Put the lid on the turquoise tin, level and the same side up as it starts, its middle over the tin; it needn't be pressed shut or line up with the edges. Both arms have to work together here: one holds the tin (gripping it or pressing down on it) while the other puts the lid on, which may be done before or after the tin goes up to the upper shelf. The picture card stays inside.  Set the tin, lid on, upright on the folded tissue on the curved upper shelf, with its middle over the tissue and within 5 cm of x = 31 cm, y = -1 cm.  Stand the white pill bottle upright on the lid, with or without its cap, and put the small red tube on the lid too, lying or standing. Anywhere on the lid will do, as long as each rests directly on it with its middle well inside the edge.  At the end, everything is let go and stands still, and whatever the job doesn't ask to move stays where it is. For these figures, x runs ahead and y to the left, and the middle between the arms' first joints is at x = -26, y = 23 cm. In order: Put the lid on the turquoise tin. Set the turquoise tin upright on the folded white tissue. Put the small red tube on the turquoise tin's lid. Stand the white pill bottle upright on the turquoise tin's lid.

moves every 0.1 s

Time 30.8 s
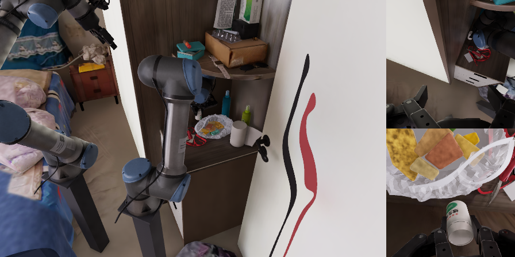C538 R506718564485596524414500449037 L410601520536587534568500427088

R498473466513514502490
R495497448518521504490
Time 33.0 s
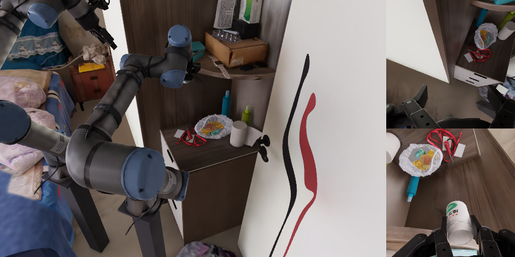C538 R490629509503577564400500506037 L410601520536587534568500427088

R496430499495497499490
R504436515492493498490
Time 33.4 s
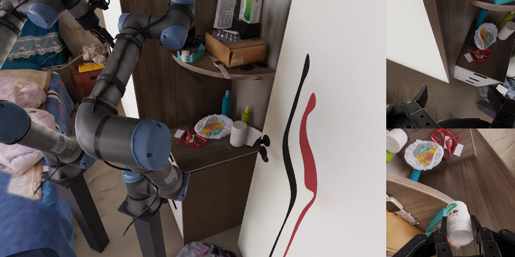C538 R491602515499584554400502496037 L410601520536587534568500427088

R521465552485483498490
R525476559485481497490
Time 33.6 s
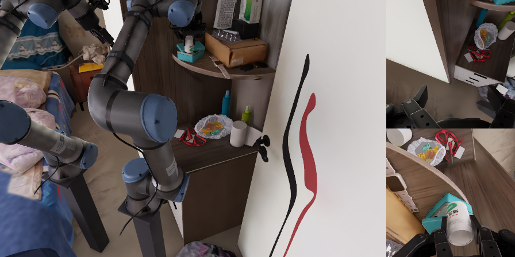C538 R495597525495589545401502484037 L410601520536587534568500427088

R525479559485481497490
R522486558486483498490
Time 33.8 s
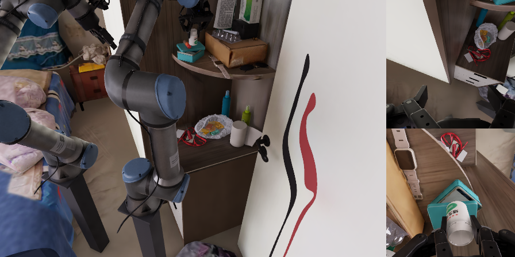C538 R499593536491593536404502472037 L410601520536587534568500427088

R518488556487485498490
R508498546492491499490
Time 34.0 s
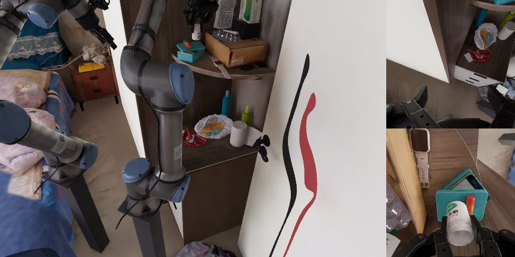C538 R503591546489595528407500464037 L410601520536587534568500427088

R499504537496495499490
R495506518
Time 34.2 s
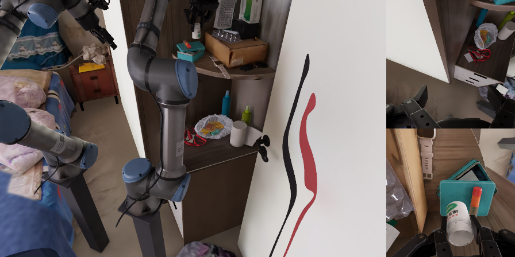C538 R502592551489596525408499462037 L410601520536587534568500427088

R498500508
hold
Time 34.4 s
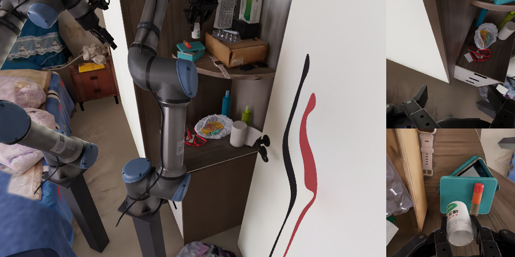C538 R502593553489596525408499461037 L410601520536587534568500427088

hold
R500509499
R499518499
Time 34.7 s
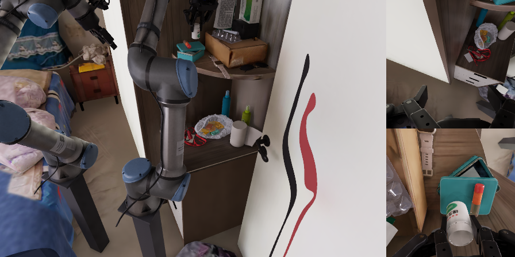C538 R502595553489596525408499461037 L410601520536587534568500427088

R499521499
R499515499
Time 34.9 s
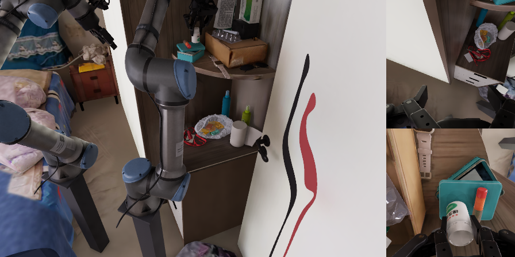C538 R502599553489596525408499461037 L410601520536587534568500427088

R500510500
R500507499
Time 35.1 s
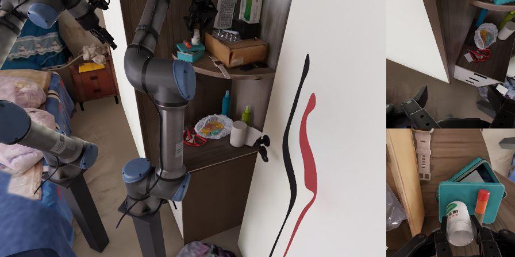C538 R502601553489596525408499461037 L410601520536587534568500427088

R500503500
hold
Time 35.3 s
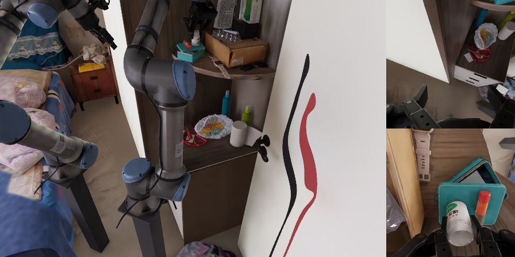C538 R502601553489596525408499461037 L410601520536587534568500427088

hold
hold
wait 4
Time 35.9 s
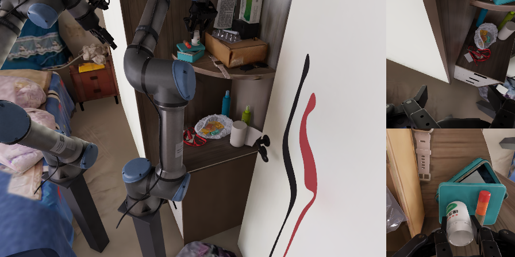C538 R502601553489596525408500461037 L410601520536587534568500427088

R500499499501500500522
R500499499501500500522
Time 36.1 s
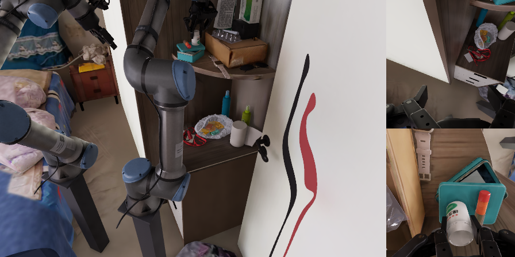C538 R502601553489596526408500461040 L410601520536587534568500427088

R500499499500500500522
R500500500499500500516
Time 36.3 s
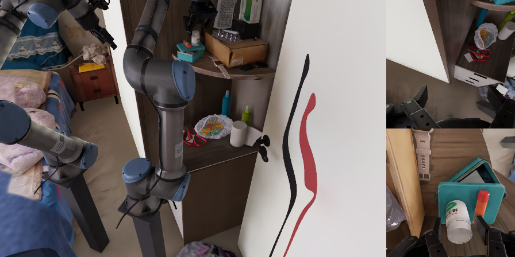C538 R502601553489596526408500461057 L410601520536587534568500427088

R501491498
R502483496
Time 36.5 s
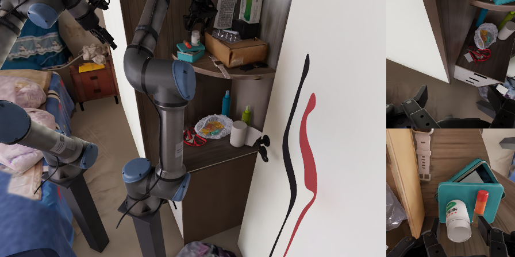C538 R502600552489596525408500461059 L410601520536587534568500427088

R505471489
R508466483
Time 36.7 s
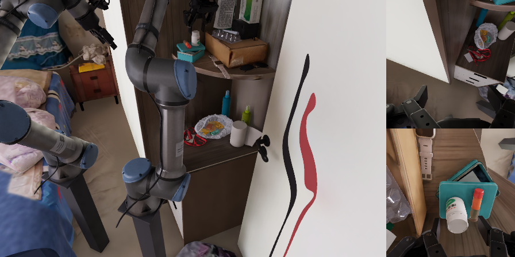C538 R502595551489596525408500461059 L410601520536587534568500427088

R509471481
R508479483
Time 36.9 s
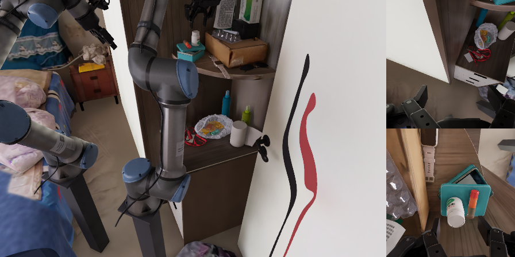C538 R504588546489596526408500461059 L410601520536587534568500427088

R505492490
R502496496
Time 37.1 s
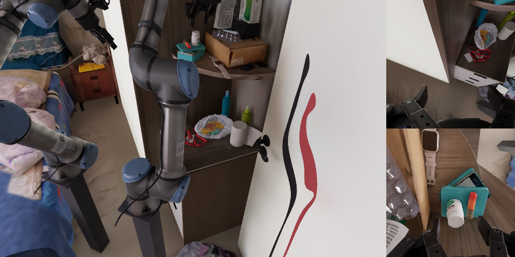C538 R505586545489596526408500461059 L410601520536587534568500427088

hold
hold
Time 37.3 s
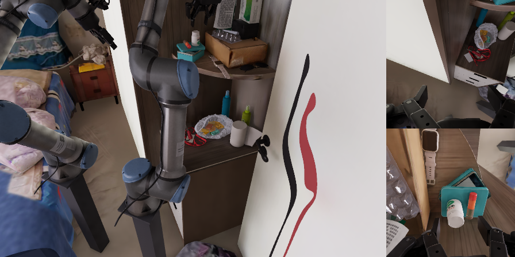C538 R505586545489596526408500461059 L410601520536587534568500427088

hold
hold
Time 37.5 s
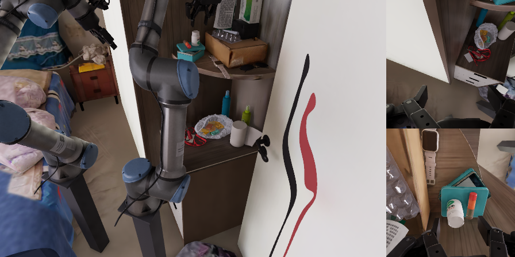C538 R505586545489596526408500461059 L410601520536587534568500427088

hold
hold
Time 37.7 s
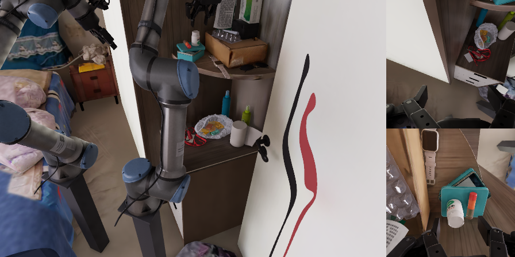C538 R505586545489596525408500461059 L410601520536587534568500427088

hold
hold
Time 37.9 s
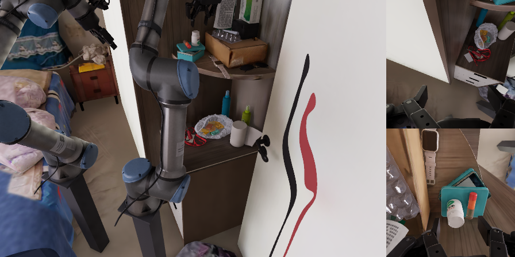C538 R505586545489596525408500461059 L410601520536587534568500427088

hold
hold
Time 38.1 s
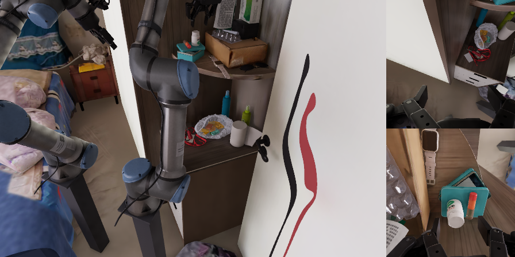C538 R505586545489596525408500461059 L410601520536587534568500427088

hold
hold
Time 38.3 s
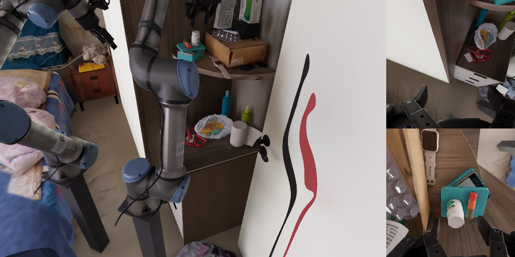C538 R505586545489596525408500461059 L410601520536587534568500427088

done
